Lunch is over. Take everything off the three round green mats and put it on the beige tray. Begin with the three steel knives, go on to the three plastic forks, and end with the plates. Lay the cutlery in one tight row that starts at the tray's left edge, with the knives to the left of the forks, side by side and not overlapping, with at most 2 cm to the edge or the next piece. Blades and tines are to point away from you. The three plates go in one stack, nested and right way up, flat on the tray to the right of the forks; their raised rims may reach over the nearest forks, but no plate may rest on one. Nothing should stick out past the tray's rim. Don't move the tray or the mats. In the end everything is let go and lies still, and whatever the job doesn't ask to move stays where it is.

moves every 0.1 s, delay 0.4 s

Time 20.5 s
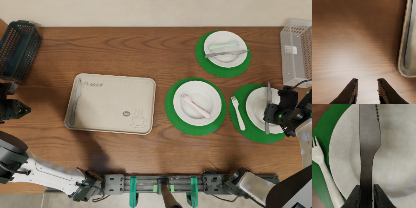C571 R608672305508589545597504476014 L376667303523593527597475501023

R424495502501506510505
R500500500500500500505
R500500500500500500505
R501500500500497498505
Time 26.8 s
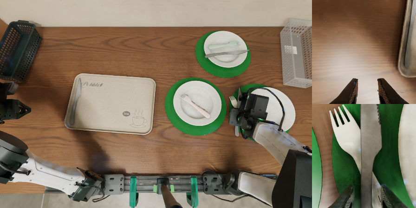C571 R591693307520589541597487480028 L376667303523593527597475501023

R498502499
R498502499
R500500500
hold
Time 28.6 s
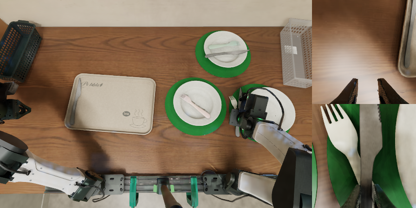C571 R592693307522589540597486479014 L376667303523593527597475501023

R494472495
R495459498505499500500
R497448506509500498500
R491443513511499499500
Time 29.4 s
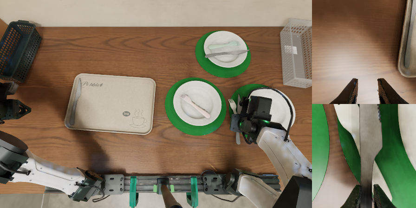C571 R587684298516593532598489481014 L376667303523593527597475501023

R426471521510504512500
R424476521509506513500
R424481519507508512500
R424482520507509512500
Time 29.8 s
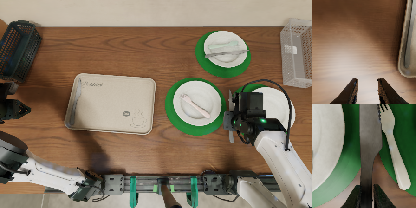C571 R569676299507594535599497489014 L376667303523593527597475501023

R422480523508509513500
R421480523508508514500
R420480522508507514500
R419481521507506514500
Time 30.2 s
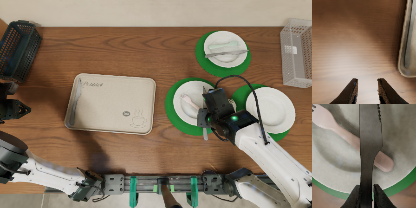C571 R545675300495594535599508492014 L376667303523593527597475501023

R417480521507505514500
R416480521507505514500
R415479520507504515500
R415479519507504515500
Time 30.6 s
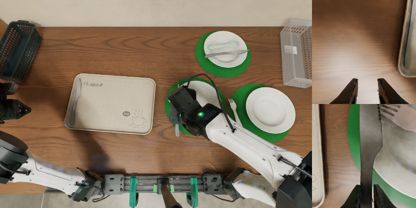C571 R515674304483592536597522491014 L376667303523593527597475501023

R415479519506503515500
R414479518506503515500
R412479518506502516500
R411478516506502516500
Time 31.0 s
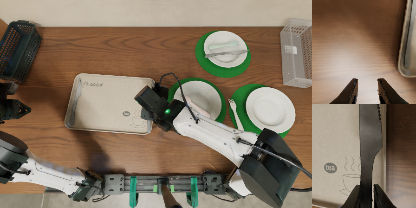C571 R491674307473589537594532491014 L376667303523593527597475501023

R412478515505501516500
R412480514505501516500
R413484513504500516500
R419496511503500516500
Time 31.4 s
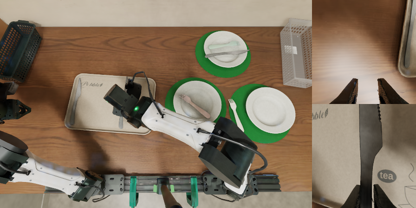C571 R463674311462584538589544491014 L376667303523593527597475501023

R424506510503499517500
R444515509503500515500
R461518508503500513500
R479510505502500508500
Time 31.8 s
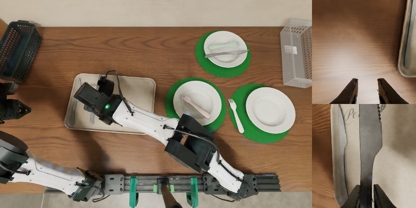C571 R434675316450577539582557493014 L376667303523593527597475501023

R487500504503500505500
R489490504503501504500
R490488505504501504500
R492491504503501503500
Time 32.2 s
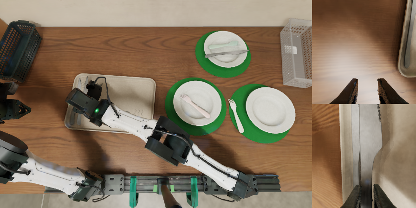C571 R419690317441572537576565493014 L376667303523593527597475501023

R493493503503501503500
R493493503503501503500
R493493503503501502500
R494493503503501502500
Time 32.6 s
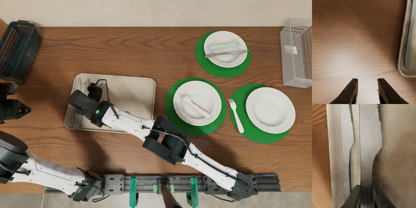C571 R418692317441572537575565493014 L376667303523593527597475501023

R494493503503501502500
R494493503503501502500
R494493503503501502500
R495493502503501502500
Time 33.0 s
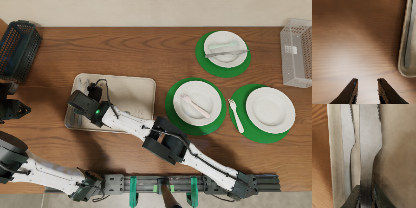C571 R418692317441572537575566493014 L376667303523593527597475501023

R496493502503501501500
R497493502
R498493502
R499494502
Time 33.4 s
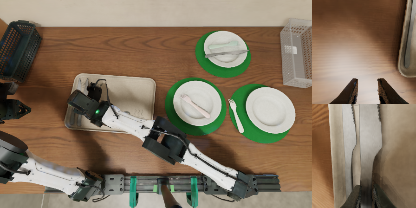C571 R417692318440571537575566493014 L376667303523593527597475501023

R500494502
R499494501
R500495501
R499495500
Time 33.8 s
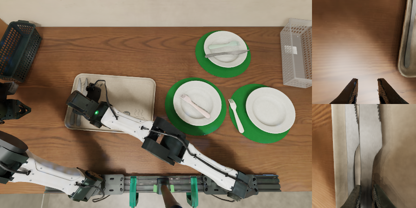C571 R417692318441570539574566494014 L376667303523593527597475501023

R499495500
R499495500
R499496500
R499496500
R500496500
R500497500
R500497500
R500497500
R500497500
R500497500
R500497500500499501514
R500497500500499501509
R500498500
hold
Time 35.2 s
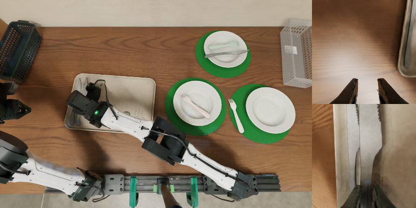C571 R417691318441570539574567494014 L376667303523593527597475501023

hold
hold
hold
R506496500
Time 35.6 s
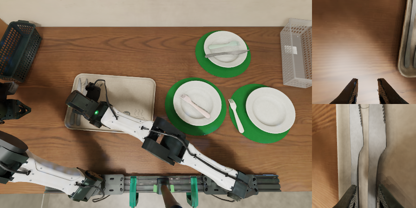C571 R416691318440569540574567494023 L376667303523593527597475501023

R510492500500500501500
R516483501501501502500
R521477501502501503500
R528472502502501504500
